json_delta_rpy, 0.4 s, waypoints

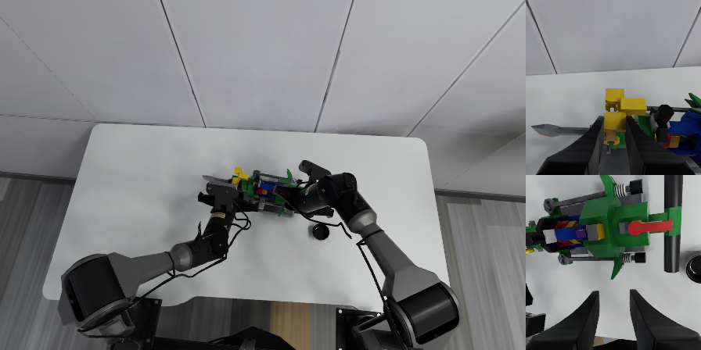R 295 -107 165, 8 33 -94, -25 -91 -34, 29. L 358 54 150, 88 -14 -46, -14 -99 3, 22. Camera 58 -45 958, 38 3 -92, 5 -100 -1

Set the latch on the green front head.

{"right": {"rotation": {"roll": 0.0, "pitch": -0.1, "yaw": -0.1}, "grip": 0.30}, "left": {"position": {"x": -5.8, "y": 6.4, "z": -5.3}, "rotation": {"roll": 0.6, "pitch": -4.4, "yaw": -0.1}, "grip": 0.00}}
